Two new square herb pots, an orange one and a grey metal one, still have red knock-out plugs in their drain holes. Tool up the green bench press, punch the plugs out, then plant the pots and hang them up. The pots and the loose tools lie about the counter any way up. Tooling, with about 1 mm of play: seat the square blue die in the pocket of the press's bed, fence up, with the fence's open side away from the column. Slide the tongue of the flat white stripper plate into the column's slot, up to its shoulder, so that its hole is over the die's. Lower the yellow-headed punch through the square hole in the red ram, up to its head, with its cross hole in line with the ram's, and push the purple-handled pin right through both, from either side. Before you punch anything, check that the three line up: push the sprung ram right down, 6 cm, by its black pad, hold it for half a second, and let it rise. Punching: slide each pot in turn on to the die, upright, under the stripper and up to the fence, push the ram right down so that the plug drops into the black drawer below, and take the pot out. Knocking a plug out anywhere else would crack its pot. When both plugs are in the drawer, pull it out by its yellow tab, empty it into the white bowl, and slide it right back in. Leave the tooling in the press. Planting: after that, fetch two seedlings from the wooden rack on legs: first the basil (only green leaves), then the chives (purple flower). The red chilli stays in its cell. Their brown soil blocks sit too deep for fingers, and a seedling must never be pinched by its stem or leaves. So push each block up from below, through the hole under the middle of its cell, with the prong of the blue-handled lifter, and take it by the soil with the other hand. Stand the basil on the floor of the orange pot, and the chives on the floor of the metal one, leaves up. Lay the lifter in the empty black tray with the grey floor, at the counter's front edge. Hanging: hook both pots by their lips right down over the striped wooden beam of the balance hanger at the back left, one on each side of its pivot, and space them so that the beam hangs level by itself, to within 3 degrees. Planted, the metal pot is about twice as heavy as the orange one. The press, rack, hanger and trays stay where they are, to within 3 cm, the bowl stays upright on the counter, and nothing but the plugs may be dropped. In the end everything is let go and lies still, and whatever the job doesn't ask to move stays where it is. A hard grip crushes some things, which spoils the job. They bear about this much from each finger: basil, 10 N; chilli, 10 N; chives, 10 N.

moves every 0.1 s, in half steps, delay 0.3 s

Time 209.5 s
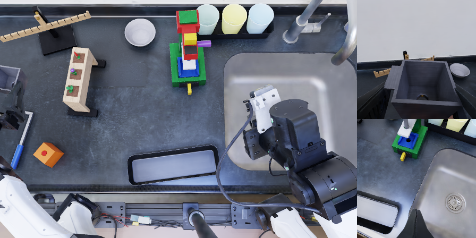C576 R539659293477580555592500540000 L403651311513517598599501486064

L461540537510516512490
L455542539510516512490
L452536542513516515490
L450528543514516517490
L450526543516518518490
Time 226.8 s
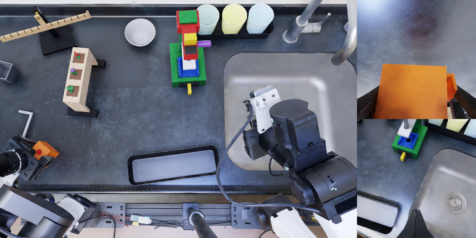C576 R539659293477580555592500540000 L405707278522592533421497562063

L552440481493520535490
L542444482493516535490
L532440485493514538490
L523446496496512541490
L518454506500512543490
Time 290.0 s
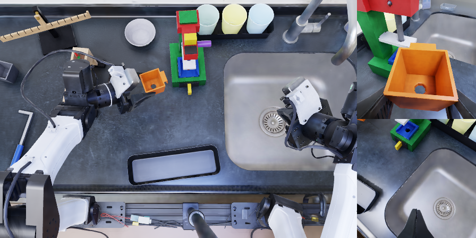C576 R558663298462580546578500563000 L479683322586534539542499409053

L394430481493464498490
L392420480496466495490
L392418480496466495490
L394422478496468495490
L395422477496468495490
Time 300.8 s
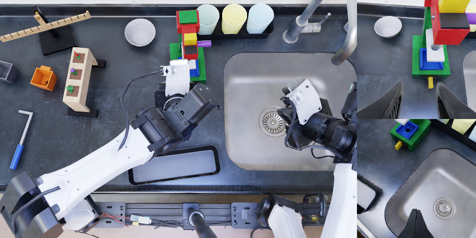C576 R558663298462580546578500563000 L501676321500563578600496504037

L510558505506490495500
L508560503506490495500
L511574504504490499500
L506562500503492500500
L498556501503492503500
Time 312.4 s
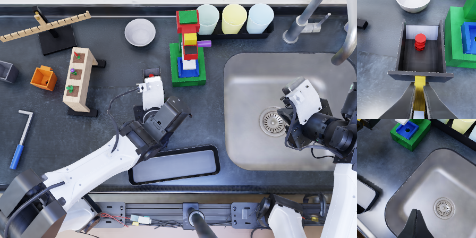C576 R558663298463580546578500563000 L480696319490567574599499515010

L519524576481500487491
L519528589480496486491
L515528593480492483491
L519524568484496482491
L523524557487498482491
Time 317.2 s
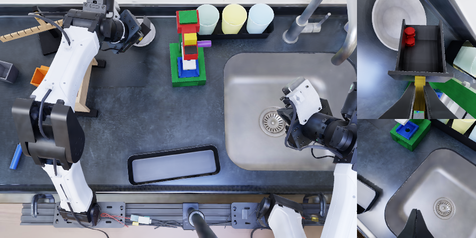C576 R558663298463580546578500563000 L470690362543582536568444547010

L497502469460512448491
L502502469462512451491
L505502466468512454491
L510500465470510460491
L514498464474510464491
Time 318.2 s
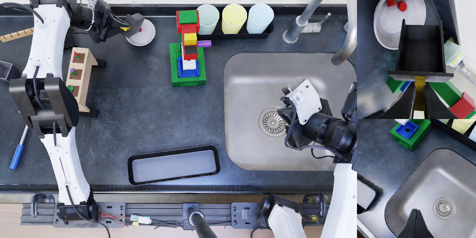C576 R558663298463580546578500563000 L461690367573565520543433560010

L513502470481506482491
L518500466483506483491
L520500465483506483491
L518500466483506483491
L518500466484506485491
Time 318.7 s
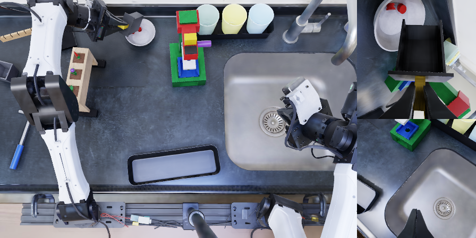C576 R558663298463580546578500563000 L459690369576562519540432561010

L516502470485506486491
L513504475485504489491
L510508481488502492491
L505508488492502497491
L503504495
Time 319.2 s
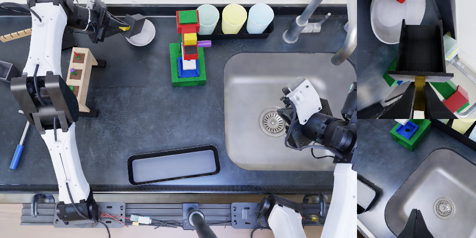C576 R558663298463580546578500563000 L461689366579559516538432562010

L500504497
hold
hold
hold
hold
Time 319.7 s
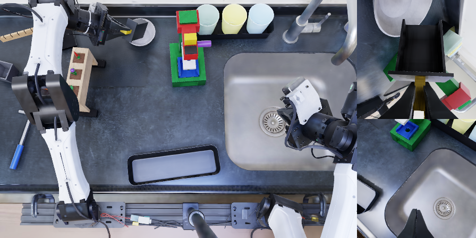C576 R558663298463580546578500563000 L462690364581557512537434565010

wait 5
L500478503512496514491
L500460503522494526491
L502450493530492538491
L506426489541494544491
L512420484549496547491
L512432484550496549491
L507460481549498550491
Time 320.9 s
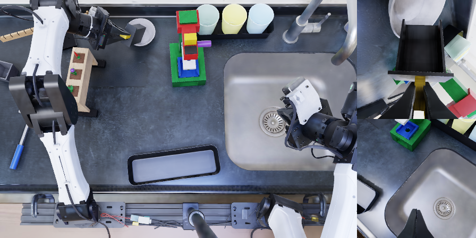C576 R558663298463580546578500563000 L461692362576564513542437565010

L501476483550498552491
L498480483550498552491
L497474484553500552491
L495464488557500554491
L495462488559498552491
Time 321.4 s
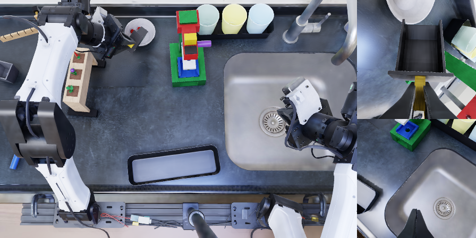C576 R558663298463580546578500563000 L466688350557579524562440550010

L494462487559496552491
L492462488559496552491
L494462484560494551491
L497462479560494551491
L499464469560490548491
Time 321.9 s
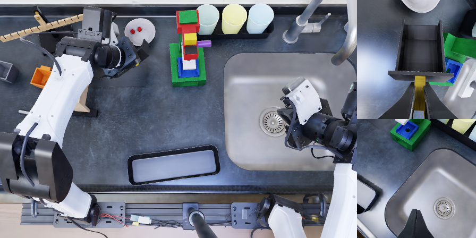C576 R558663298463580546578500563000 L470689340538586535579450536010

L500464466561488545491
L491458489553484534491
L491456489552482529491
L493456485555480529491
L493458485549482523491
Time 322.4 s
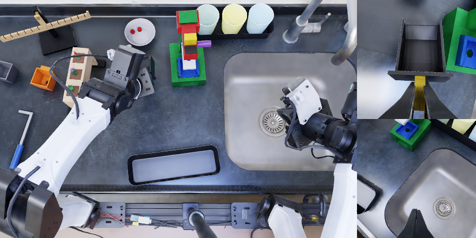C576 R558663298463580546578500563000 L475693326517586548593469521010

L503460479550482521491
L506460482553480518491
L504460489549480513491
L516472494545482509491
L521478506542478506491
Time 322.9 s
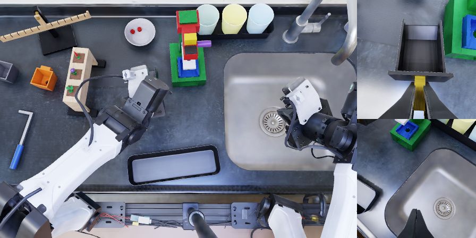C576 R558663298463580546578500563000 L479694317504580559598485514010

L530492504541480507491
L548502501536484505491
L553496507537484503491
L555484511538484498491
L561480516537484494491
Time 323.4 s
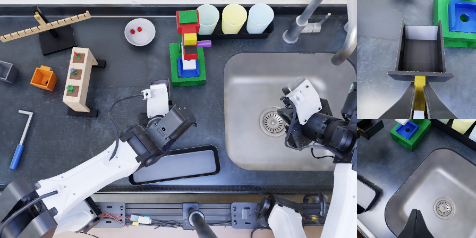C576 R558663298463580546578500563000 L489699309498574568600496508010

L567480522536486490491
L549476523533484490491
L544484526531484489491
L543486529529484488491
L536480529529486488491
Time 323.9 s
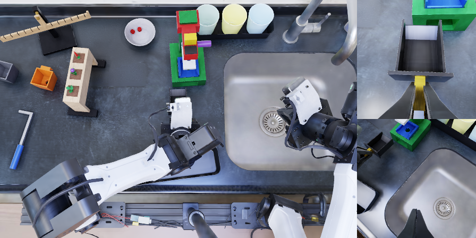C576 R558663298463580546578500563000 L501707306495571570600501505010

L531484526528488489491
L525484526526488491491
L521480527526488491491
L512482526525488492491
L504480526525488492491
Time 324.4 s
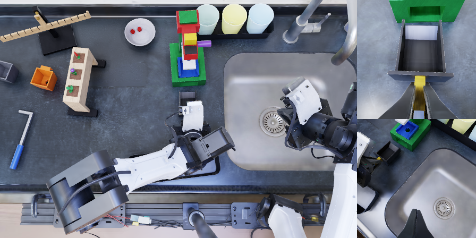C576 R558663298463580546578500563000 L507712306495571571600502505010

L501482526523490493491
L497486524522490494491
L494490524520490496491
L491494523517490498491
L488496523516490500491
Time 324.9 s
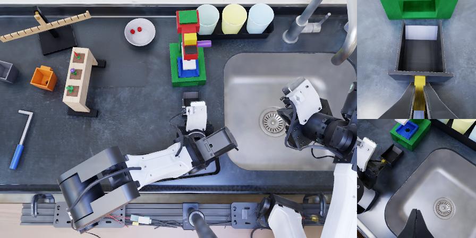C576 R558663298463580546578500563000 L509715307496570571600501506010

L487498522516492500491
L487502522514492501491
L486500520511492501491
L485500516511492501491
L483498514510492499491
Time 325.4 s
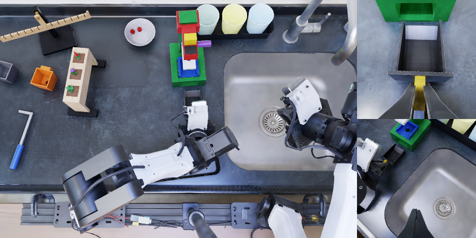C576 R558663298463580546578500563000 L510715309496568573600499506010

L484498512510492499491
L484498512510492499491
L484498512508492501491
L482498510508494501491
L484498509507494502491
L485498505507494502491
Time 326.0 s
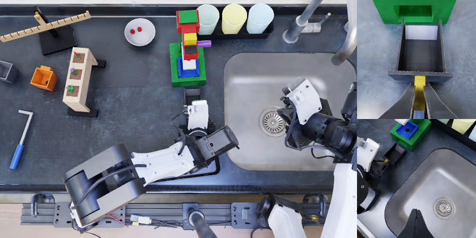C576 R558663298463580546578500563000 L511715310496567574600499506010

L491496502505496503491
L494496502
L498494501
L500494500
L501494502
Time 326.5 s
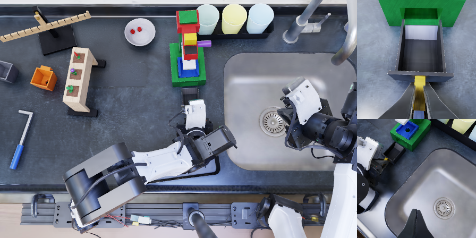C576 R558663298463580546578500563000 L509716311494565576600500508010

L501494502
L501496502
L501496502
hold
hold
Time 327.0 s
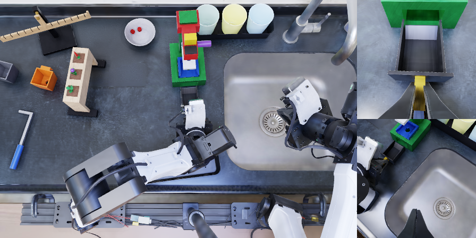C576 R558663298463580546578500563000 L508716311493564576600500509010

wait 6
L503496500
L504494502499502498491
L503494503
L503494503
L504494502
L504494505
L504494505
L504494505
L507494505
L507494505
L507494505
L508494506
L510494505
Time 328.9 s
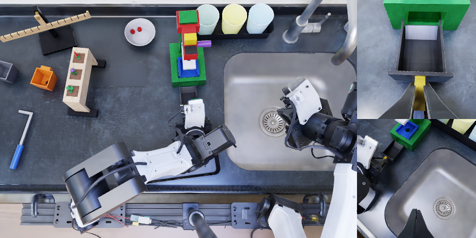C576 R558663298463580546578500563000 L508716311492564576600501510010

L510494505
L510494505
L510494505
L510494505
L511492506
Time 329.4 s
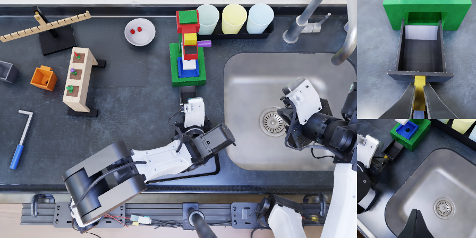C576 R558663298463580546578500563000 L507716312492565576600502509010

L508494506
L507494508
L504496505
L504498505
L503498503
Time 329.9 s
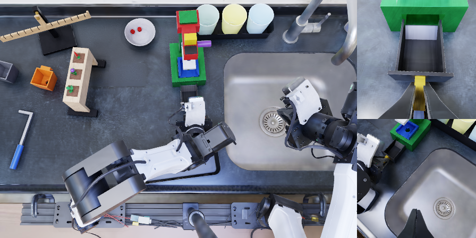C576 R558663298463580546578500563000 L508715313493565576600501508010

L501498504
L501498504
L501498504
L501498504
L502498506
L502498506
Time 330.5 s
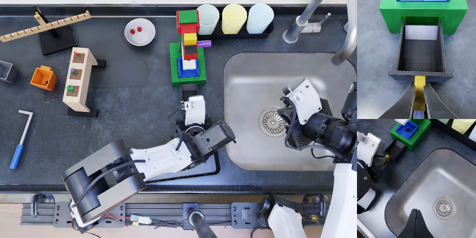C576 R558663298463580546578500563000 L508715313493565576600500508010

L501498507
L501498507
L501498510
L501498510
L501498510
L501496513
L501496513
L501496513
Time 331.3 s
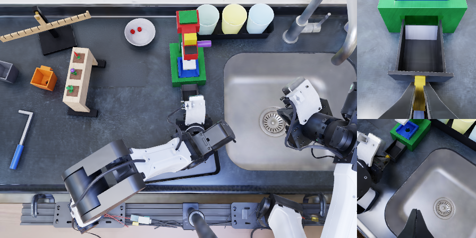C576 R558663298463580546578500563000 L508715313494565575600500508010

L501496513
L501496513
L499496511
L499496511
L499496511
L499496511
L499496511
L499496511
L499496511
L499496511
L499496511
L499496511
L507494523505500496491
L512494535506500495491
L509494547508500493491
L509496559508500493491
L505496564508500493491
L505498567509498495491
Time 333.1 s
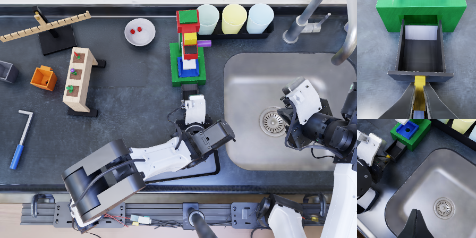C576 R558663298463580546578500563000 L508715314495566575600501507010

L501500565509498495491
L499500559507496496491
L498500549507496496491
L495502546507496496491
L495502549507494496491
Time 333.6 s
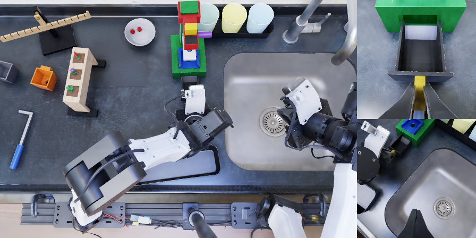C576 R558663298463580546578500563000 L508716321496567575600500505010

L495502555507494496491
L493502553507494496491
L493504559507494496491
L491504563507494496491
L491504566509494495491
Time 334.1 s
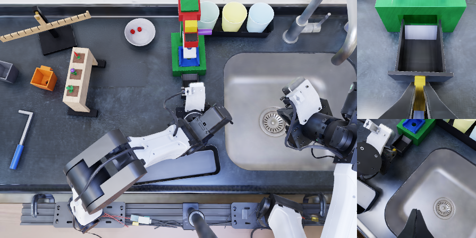C576 R558663298463580546578500563000 L508715322496567574600501505010

L491504569509494495491
L491504569510492494491
L492504568510492494491
L492504568512492492491
L492504568512492492491
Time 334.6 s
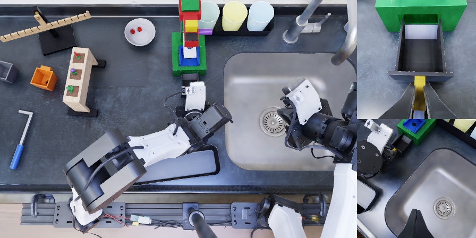C576 R558663298463580546578500563000 L508715322495568574600503504010

L492504568512492492491
L492504568512492492491
L492504568512492492491
L492504568512492492491
L492504568512492492491
L492504568512492492491
L492504568512492492491
L492504568512492492491
L492504568512492492491
L500500500500500500491
hold
L499500493
L500500494
L498500494
L499500496
L499500496
L499500496
L499500496
L499500496
L499500496
L499500496
L499500496
L499500496
L499500496
L499500496
L499500496
L499500496
L499500496
L502502509502500499491
L507504523505500496491
L508504522
L505504533503498495491
L501502541505496493491
L501502541505496493491
L498502547505496493491
L495502552506494495491
L495502555506494495491
L493500559506492495491
L491500563506492495491
L491502566508492493491
L491502569508492493491
L491502569508492493491
L491502569508492493491
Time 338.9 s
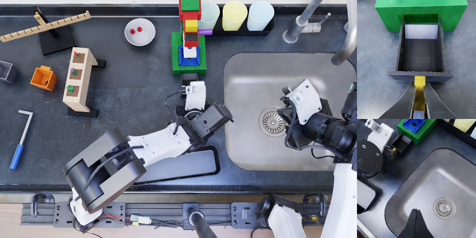C576 R558663298463580546578500563000 L508715322495568573600503504010

L491502569509492492491
L491504569509492492491
L491504569509492492491
L491504569509492492491
L491504569509492492491
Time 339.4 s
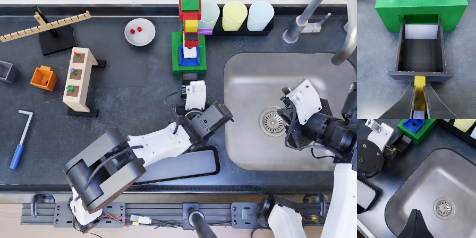C576 R558663298463580546578500563000 L508715322495569573600503504010

L491504569509492492491
L491504569509492492491
L491502569509492492491
L491504569509492492491
L491504569509492492491
L491504569509492492491
L500500500500500500491
hold
L499500493
L499500493
L499500496
L495500497
L496500498
L497500497
L497500497
L496500498
L496500498
L496500498
L496500498
L496500498
L496500498
L496500498
L496500498
L496500498
L496502498
L499502514503500500491
L502504527504498499491
L505504527506498498491
L503504534507498499491
L501504541509496498491
L501504544509496498491
L498504549509496498491
L496504554509494495491
L496504556509494495491
L494506561509494495491
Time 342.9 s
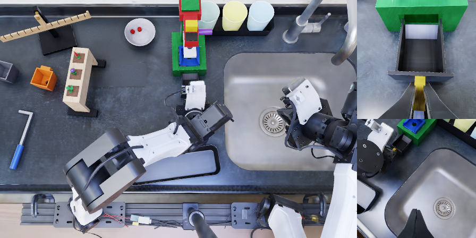C576 R558663298463580546578500563000 L508715322495569573600503504010

L493506565509494495491
L492506568509494495491
L492506570509492495491
L492506570509492495491
L492506570509492495491
L492506570509492495491
L492506570509492495491
L494506569509492495491
L492506570509492495491
L492506570509492495491
L492506570509492495491
L492506570509492495491
L492506570509492495491
L492506570509492495491
L492506570509492495491
L492506570509492495491
L500500500500500500491
hold
L497502503
L498502504
L498502504
L498502504
L498502504
L498502504
L498502504
L498502504
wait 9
L500492503505498496491
L500484500509498495491
L500490497509498495491
L499494493509500495491
L498494494507500496491
L498492491507500496491
L498492489506500498491
L498492489
L498492489
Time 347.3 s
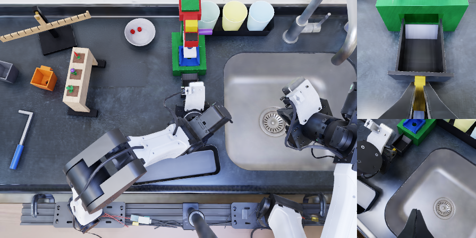C576 R558663298463580546578500563000 L508716322496567574600502504010

L498492489
L498492489
L501492489
L508490491
L512492495500504494491
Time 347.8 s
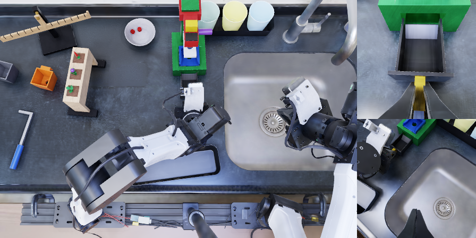C576 R558663298463580546578500563000 L506716322494566575600503506010

L512494495499504496491
L512498495499504496491
L510502494
L510504494
L510504494
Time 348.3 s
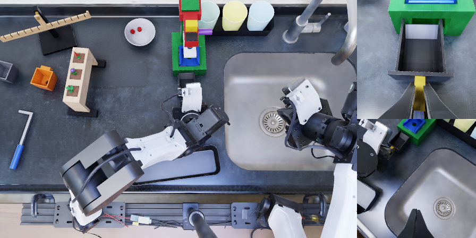C576 R558663298463580546578500563000 L506714322494565576600502507010

L509504495
L506504498
L503504497
L503504497
hold
hold
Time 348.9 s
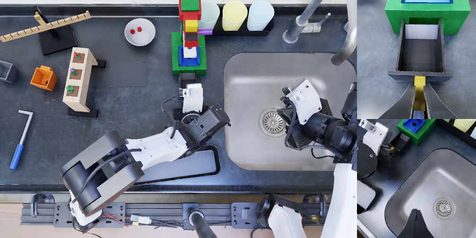C576 R558663298463580546578500563000 L507714322495565576600501506010

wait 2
L498500501498500501491
hold
L501500502
L501500502
L501500502
L503500500
hold
L504500502
L506500500
L506502500
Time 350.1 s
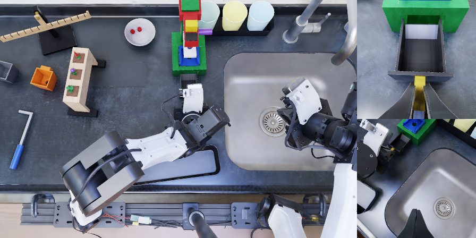C576 R558663298463580546578500563000 L507715321496565576600501505010

L502506499
L499508498
L497508500
L497508500
L497508500
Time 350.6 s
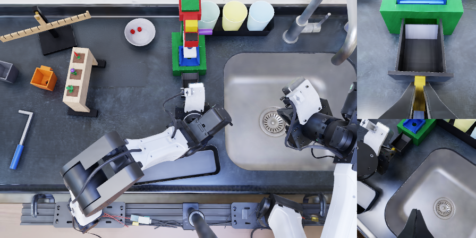C576 R558663298463580546578500563000 L508714322496565576600500505010

L498508501
L498508501
L498508501
L497508500
L497506500
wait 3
L498502501
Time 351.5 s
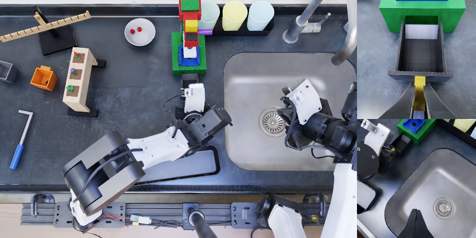C576 R558663298463580546578500563000 L508715321496566575600501505010

L498500504
L498500504
L498498507
L498498507
L498498507
L498498510
L498498510
L499498508
L502496509
L502496509
L502496509
L502498506
L504500505
L503500503
L503500503
L501500504
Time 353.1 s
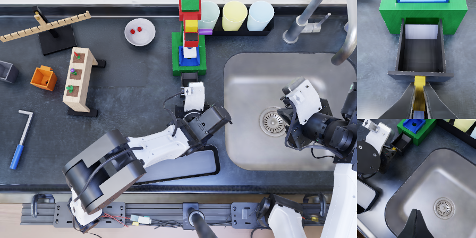C576 R558663298463580546578500563000 L508715323495566575600502505010

hold
hold
L500500503
hold
hold
